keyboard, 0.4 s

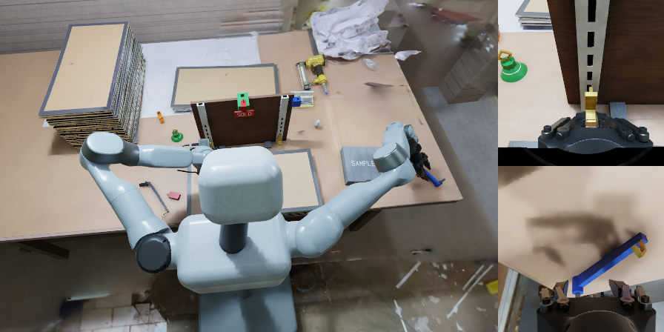R 806 1178 586, 69 66 -29, 40 -1 92, 65. L -199 1159 713, -7 77 64, 99 0 10, 16. Camera 1215, -1 88 47, 100 1 0

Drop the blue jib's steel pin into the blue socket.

R> d2 f1 L> a1 f2 x16
